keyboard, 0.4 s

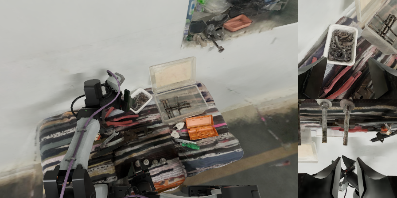R -62 763 69, -23 73 64, -94 1 -34, 28. L -113 706 358, 58 48 66, 80 -20 -57, 77. Camera 875, -1 90 44, 100 1 0

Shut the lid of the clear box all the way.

L> d28 f26 w29 i6 e6 l4 x5
